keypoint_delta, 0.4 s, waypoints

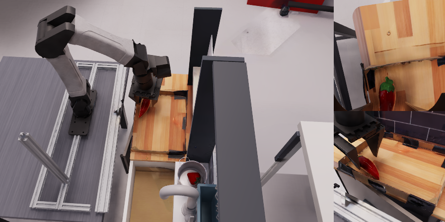R -77 898 588, 6 98 21, 98 -1 -21, 56. Camera 934, 0 85 53, 100 -1 0

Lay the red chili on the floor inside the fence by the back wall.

R499517500496499501495503497
